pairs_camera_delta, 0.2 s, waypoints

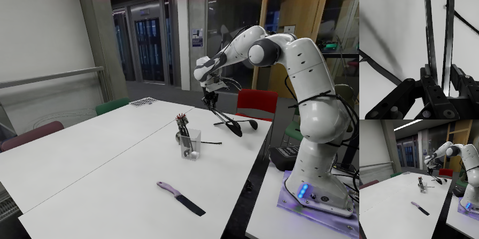R 228 -81 1215, 26 90 36, -87 38 -33, 31. Camera 657, -5 -91 -41

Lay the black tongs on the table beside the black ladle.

position x=+11 y=+29 z=+22 rotation rx=-6.7 ry=-3.2 rz=-2.9 grip=-31
